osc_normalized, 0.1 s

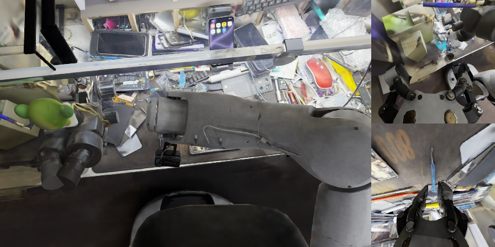R 396 72 47, 17 16 -97, 7 98 18, 22. L 250 459 270, 75 -28 -60, -35 -94 0, 120. Camera 203 9 836, 23 -1 -97, -4 -100 0

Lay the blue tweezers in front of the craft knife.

[0.000, 0.006, 0.001, 0.000, 0.000, 0.000, 0.62, 0.000, 0.000, 0.000, 0.000, 0.000, 0.000, -1.00]
